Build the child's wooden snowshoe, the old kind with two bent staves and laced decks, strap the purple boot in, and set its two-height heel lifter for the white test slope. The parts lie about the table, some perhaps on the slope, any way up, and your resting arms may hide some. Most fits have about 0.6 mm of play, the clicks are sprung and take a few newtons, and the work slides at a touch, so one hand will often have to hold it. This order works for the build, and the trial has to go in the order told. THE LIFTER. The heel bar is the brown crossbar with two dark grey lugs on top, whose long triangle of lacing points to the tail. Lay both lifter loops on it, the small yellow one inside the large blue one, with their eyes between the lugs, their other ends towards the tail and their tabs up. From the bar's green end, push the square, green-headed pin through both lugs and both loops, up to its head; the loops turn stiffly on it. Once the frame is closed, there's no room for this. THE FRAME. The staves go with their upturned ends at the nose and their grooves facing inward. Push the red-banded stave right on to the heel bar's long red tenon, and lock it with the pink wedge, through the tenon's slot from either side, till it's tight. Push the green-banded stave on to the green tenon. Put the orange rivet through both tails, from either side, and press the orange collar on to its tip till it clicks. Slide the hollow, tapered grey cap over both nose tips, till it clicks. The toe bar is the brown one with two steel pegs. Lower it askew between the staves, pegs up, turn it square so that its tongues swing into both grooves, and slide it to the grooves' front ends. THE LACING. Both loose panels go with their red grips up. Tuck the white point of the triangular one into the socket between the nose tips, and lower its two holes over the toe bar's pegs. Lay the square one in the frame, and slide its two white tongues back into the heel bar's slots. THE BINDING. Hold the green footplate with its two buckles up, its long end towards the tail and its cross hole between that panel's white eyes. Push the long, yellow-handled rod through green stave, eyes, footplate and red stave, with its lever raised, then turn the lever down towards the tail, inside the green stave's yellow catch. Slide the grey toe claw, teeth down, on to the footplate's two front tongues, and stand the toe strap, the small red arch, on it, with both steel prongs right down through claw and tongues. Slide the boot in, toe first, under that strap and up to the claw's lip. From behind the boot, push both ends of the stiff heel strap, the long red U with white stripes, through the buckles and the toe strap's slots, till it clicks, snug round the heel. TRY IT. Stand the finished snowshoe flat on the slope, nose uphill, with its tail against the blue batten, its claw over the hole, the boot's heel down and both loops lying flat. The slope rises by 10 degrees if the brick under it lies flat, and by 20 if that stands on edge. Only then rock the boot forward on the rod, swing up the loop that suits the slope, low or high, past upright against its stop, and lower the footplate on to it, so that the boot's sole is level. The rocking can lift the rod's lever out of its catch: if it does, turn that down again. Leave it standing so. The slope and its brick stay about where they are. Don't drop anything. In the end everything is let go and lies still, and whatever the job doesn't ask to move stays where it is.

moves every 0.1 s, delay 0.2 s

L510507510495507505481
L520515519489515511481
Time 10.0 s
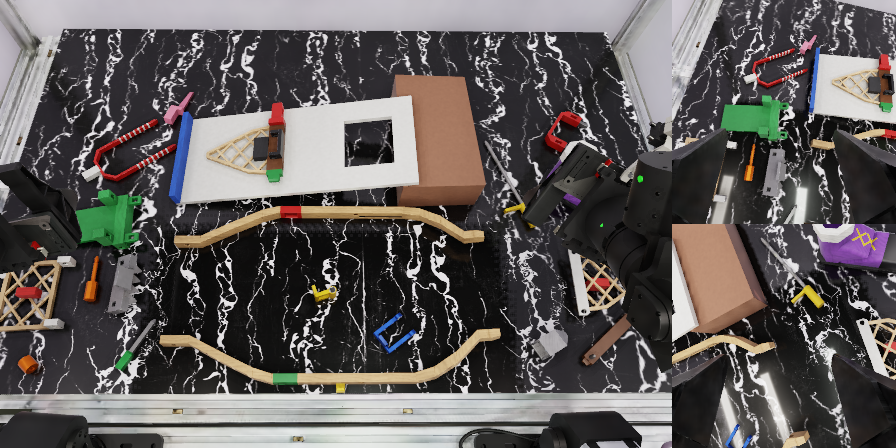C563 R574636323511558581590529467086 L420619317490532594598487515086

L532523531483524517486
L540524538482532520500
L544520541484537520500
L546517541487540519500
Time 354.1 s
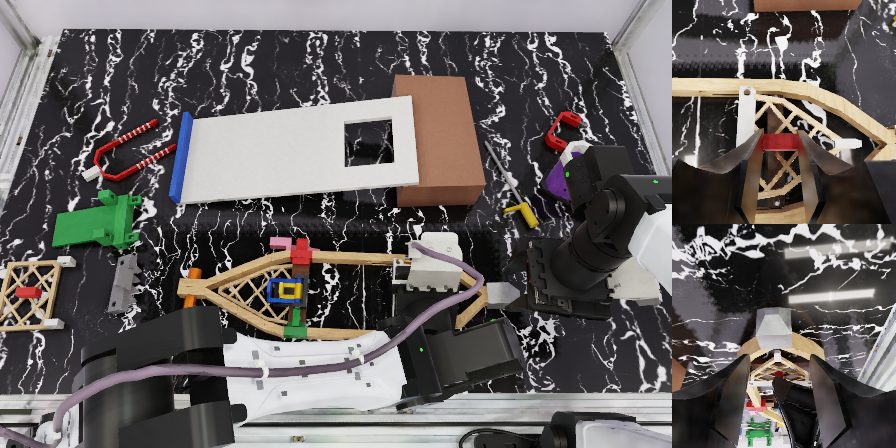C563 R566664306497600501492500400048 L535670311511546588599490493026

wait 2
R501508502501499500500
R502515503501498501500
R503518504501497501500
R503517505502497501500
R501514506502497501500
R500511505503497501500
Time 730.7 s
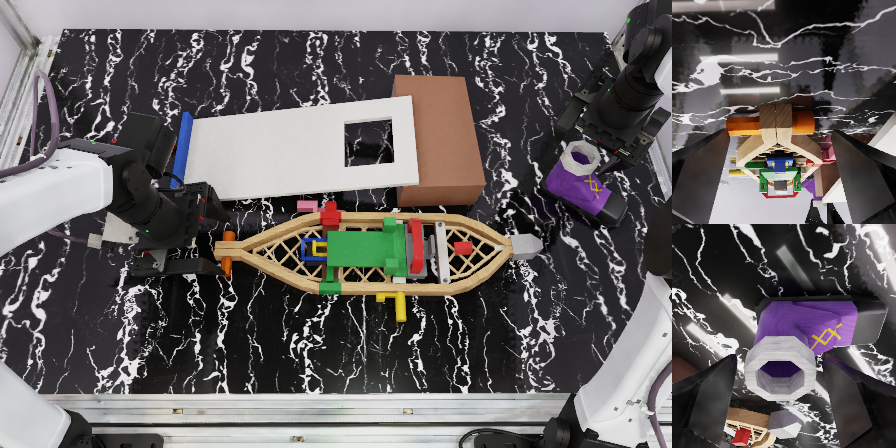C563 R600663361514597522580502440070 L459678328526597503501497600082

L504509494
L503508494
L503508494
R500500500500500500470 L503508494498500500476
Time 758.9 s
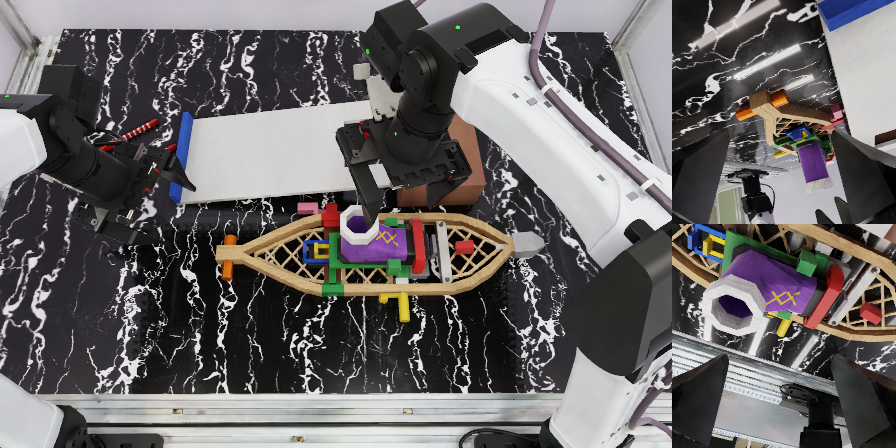C563 R525643327480598501587518545085 L443663335533594512546473585083

R510509492504456538500 L466506510525549497500
R508505494510458542500 L467506512526549498500
R505502498518462545500 L467506513528548499500
R503503501523464547500 L467506515529547500500
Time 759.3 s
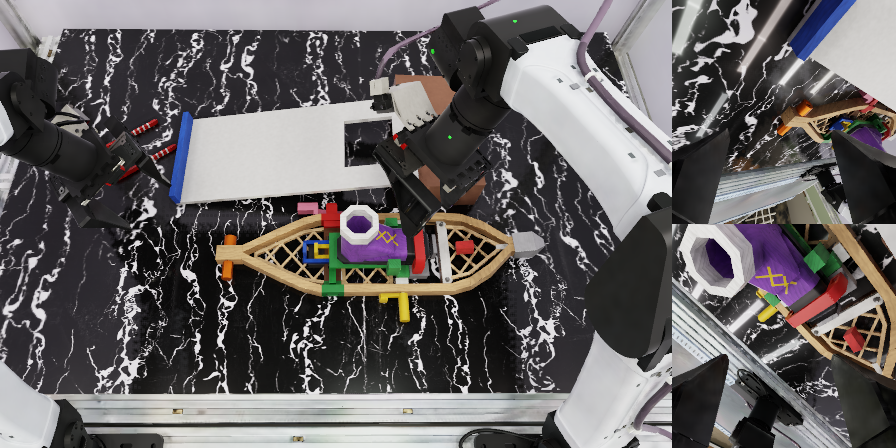C563 R533647325459590486562538568085 L433663340539590517573458555083

R502513502527469547500 L466507515530545501500
R502521504531472547500 L466507516531544502500
R501528506536479545500 L467508517532543504500
R500529509542485544500 L468509519533542505500
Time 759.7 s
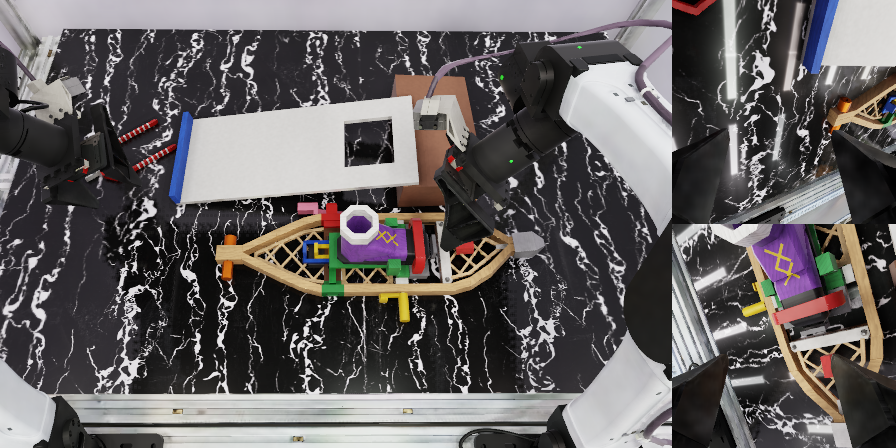C563 R542654324431571484520541589085 L420663345545586525588453503083

R492527512539491537500 L468513520535541507500
R485522515536494531500 L467516523536541508500
R476514518527496523500 L467521525537539510500
R471511516518498518500 L468525525537538510500
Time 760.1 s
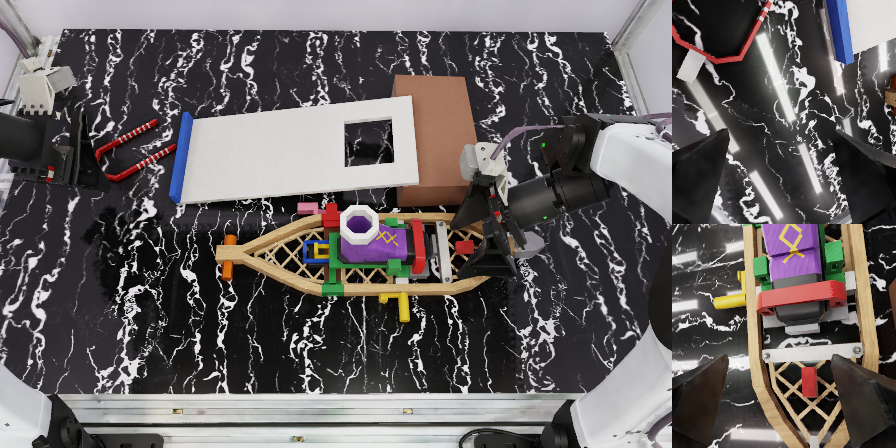C563 R546667322414551494502516599085 L409664350548581533584467458083

R475505513510499514500 L474524523533533509500
R479501508504499512500 L480524518528528507500
R483496504500500511500 L491521510518520503500
R485496501497500510500 L500517506511513499500
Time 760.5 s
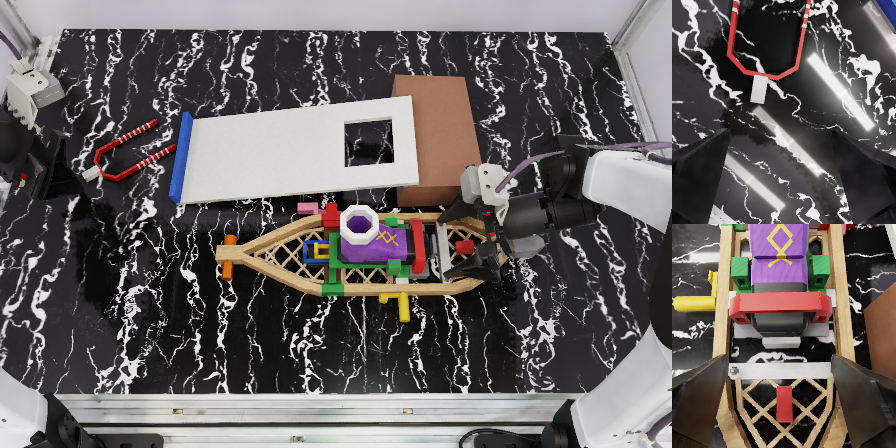C563 R543670326411546500498498600085 L398668356550576542569495428083

R486496498496500510500 L504514502506508497500
R486496496495500510500 L506513499503505495500
R487496496496500509500 L506513497501503495500
R490496497497500507500 L506514496500502494500
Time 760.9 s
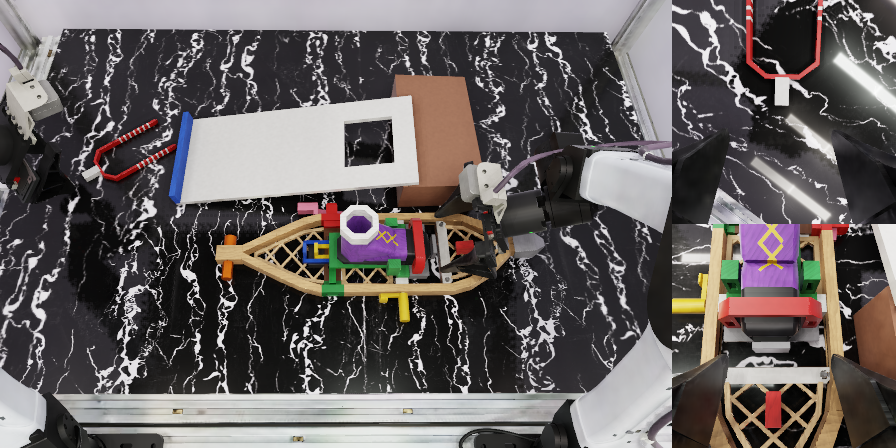C563 R542670327410544500499497600085 L396668359551574544561505421083

R493495498498501505500 L505513496499501495500
R497497499499501503500 L503508498499500496500
L501502500
L501498501
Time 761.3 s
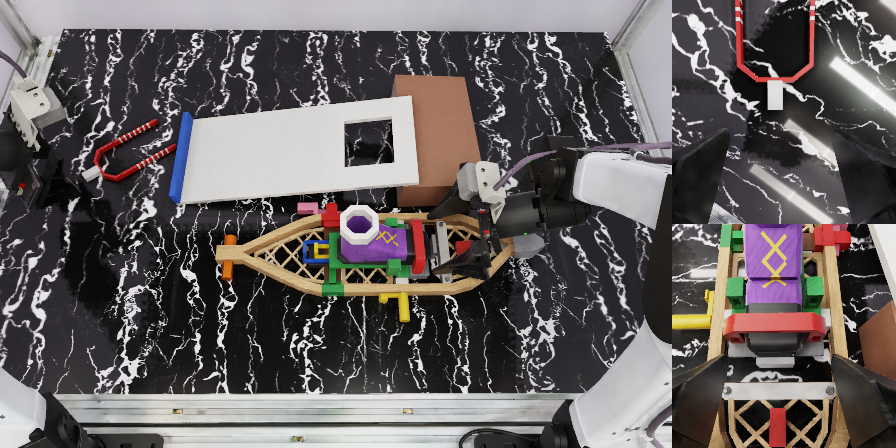C563 R539670326408538499499500600085 L398672357555572543560502420083

hold
hold
hold
hold
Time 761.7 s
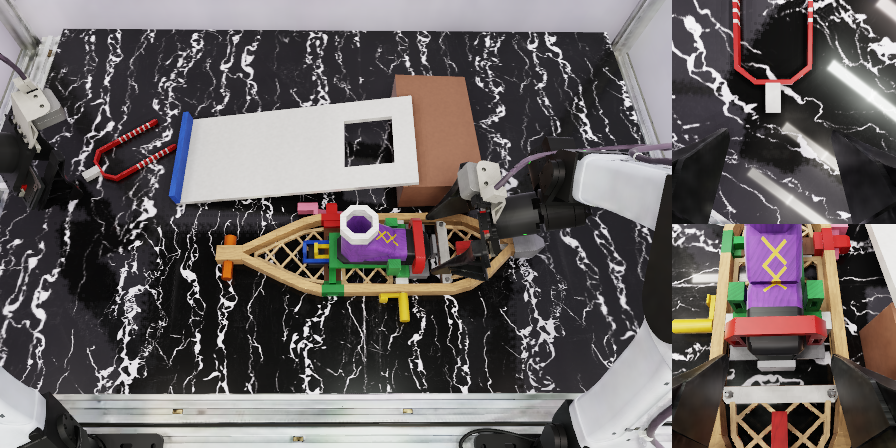C563 R539669326407538499499500600085 L398672358556571543560502420083

R497500500 L504503507499500500460
R494501500500499499500 L508507514499500499460
R493501500 L510509517498500499461
R492499500 L509511517499500499487
R493499500501499500500 L510509515500500500492
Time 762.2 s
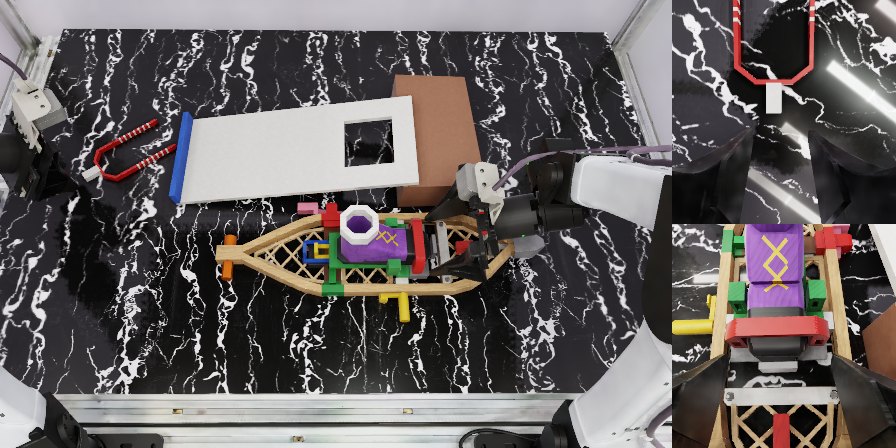C563 R538670326407538499499501600085 L398674359556571543561500421040

R493499500 L509507513
R494498502 L506506511
R493497502 L507508508
R493497502 L507510506
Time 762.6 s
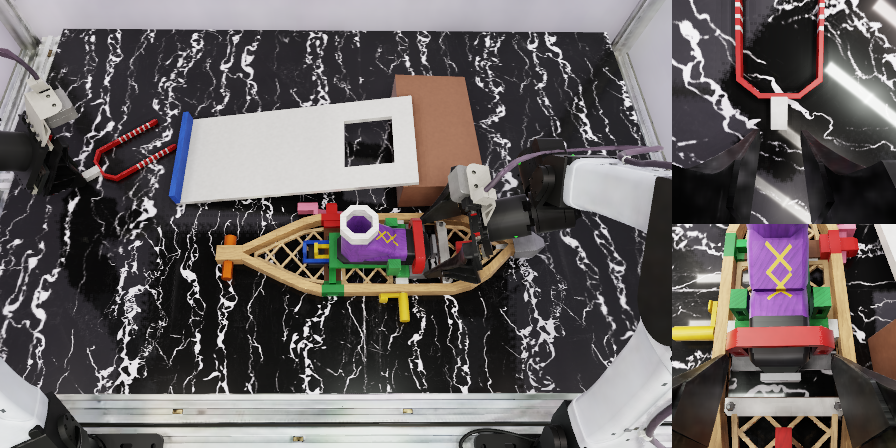C563 R536671325407538498498502600085 L400677362556571543561500421032

R493497501 L508510504
R492497501 L508509502
R492497501 L507507500
R493497501 L506506500
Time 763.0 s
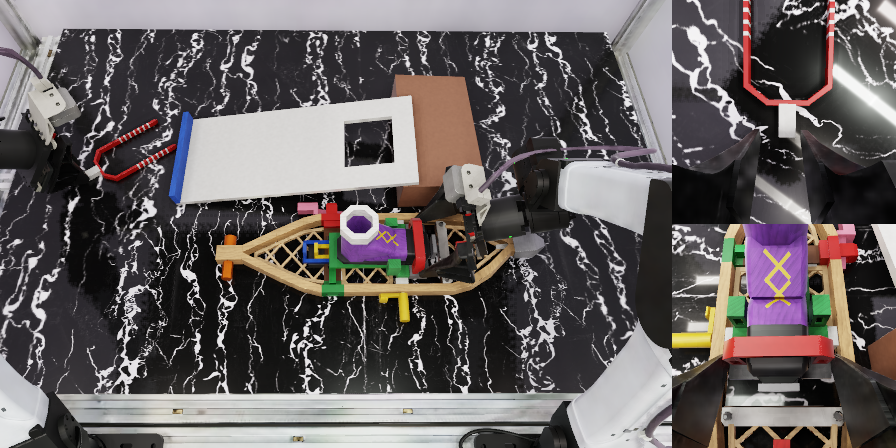C563 R534671326407537498498501600085 L400678363556570544561501421032

R496497501 L506506500
R499497501 L506505500
R500497501 L504504499
R500497500 L500502499
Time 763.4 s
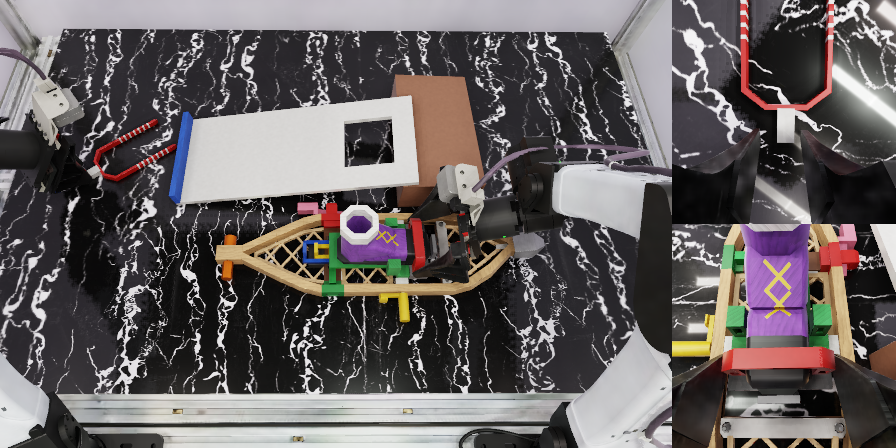C563 R532671326407536498498502600085 L402679363556570543561500420032

R500497500 L498501499
R500498501 L497501500
R500498501 L497501500
L497500500
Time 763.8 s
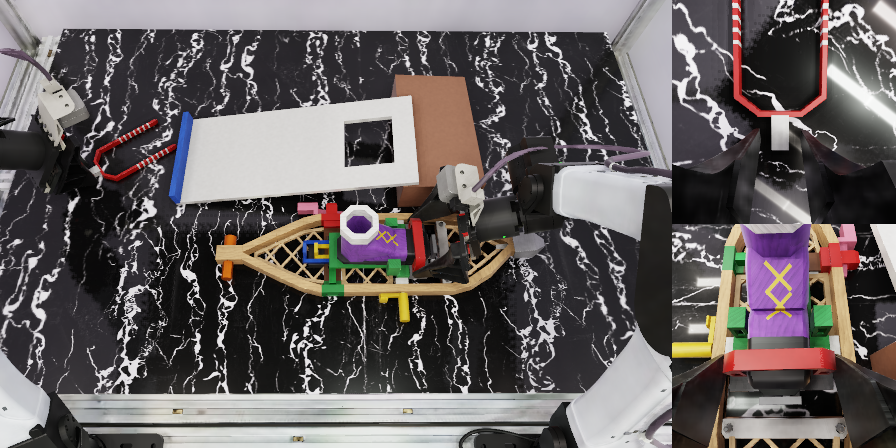C563 R532670325407536498498501600085 L402679363557570543561499420032

R502501501 L498500500
R502502501
R502502501
R501501501
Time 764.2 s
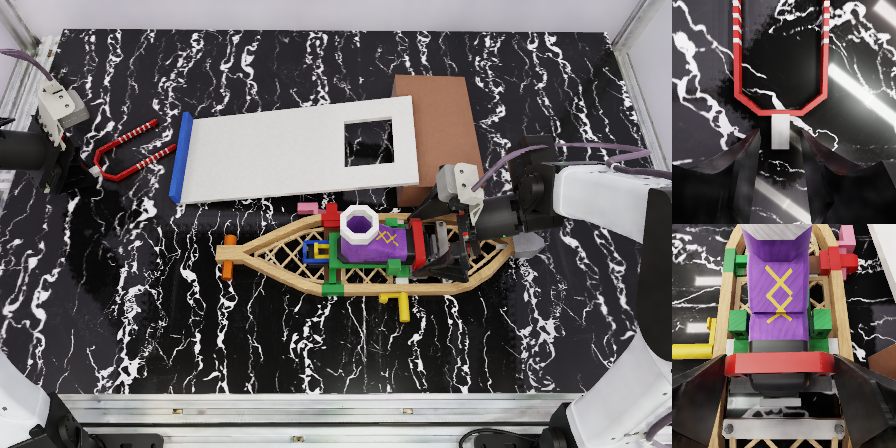C563 R532670325407537498498501600085 L402680363556571543561500421032

hold
hold
hold
R500500501500499500484 L499499500500500500474
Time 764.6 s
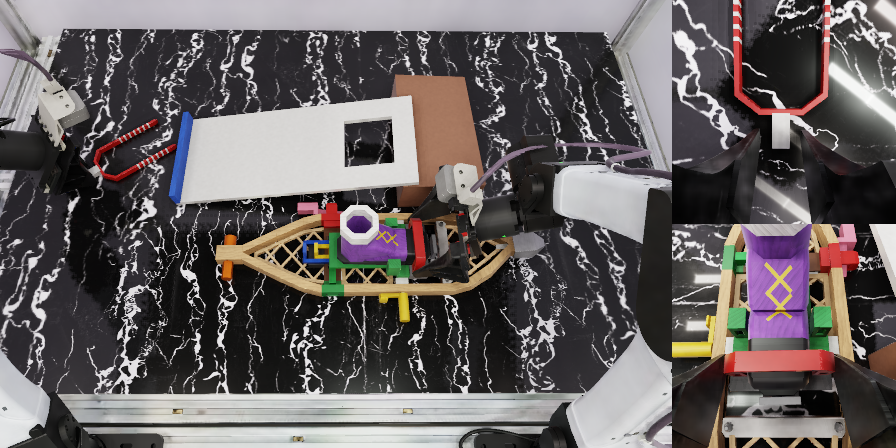C563 R532670325407538498498501600085 L402680363556571543561500421032

R500500501500499500484 L499499500500500500474
R500500501500499500488 L499499500500500500483
R500500501499500500488 L499499500500500500493
R500500501499500500488 L499499500500500500493
